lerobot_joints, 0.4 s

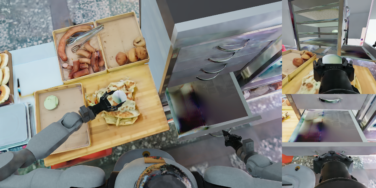R joints -54 -26 -55 127 74 20 7, 241 -423 93, 62 14 -77, 23 -97 1, 0. L joints 53 -10 28 -106 -60 -25 20, 431 157 167, 54 -82 -20, -83 -55 1, 76. Camera 91 46 1241, 31 0 -95, -1 -100 0
{"right_j1.pos": -54.5, "right_j2.pos": -26.3, "right_j3.pos": -54.5, "right_j4.pos": 126.7, "right_j5.pos": 74.4, "right_j6.pos": 20.5, "right_j7.pos": 7.3, "right_grip.pos": 0, "left_j1.pos": 53.0, "left_j2.pos": -9.9, "left_j3.pos": 28.2, "left_j4.pos": -105.6, "left_j5.pos": -59.7, "left_j6.pos": -25.0, "left_j7.pos": 20.5, "left_grip.pos": 74}

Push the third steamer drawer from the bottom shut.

{"right_j1.pos": -51.4, "right_j2.pos": -20.4, "right_j3.pos": -45.1, "right_j4.pos": 125.7, "right_j5.pos": 79.1, "right_j6.pos": 9.2, "right_j7.pos": 9.0, "right_grip.pos": 0, "left_j1.pos": 53.6, "left_j2.pos": -4.8, "left_j3.pos": 28.0, "left_j4.pos": -103.0, "left_j5.pos": -65.1, "left_j6.pos": -25.9, "left_j7.pos": 22.6, "left_grip.pos": 74}
